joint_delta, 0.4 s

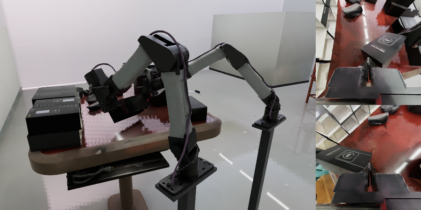R joints 43 134 103 6 6 18, 482 125 96, 73 53 -42, 47 -84 -25, 0. L joints 16 100 57 7 45 8, 442 312 109, 74 -52 -42, -43 -85 30, 0. Camera -371 769 469, 70 -62 -36, -67 -74 -1

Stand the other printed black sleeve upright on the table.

R516511458657492440500 L512535450720501475500
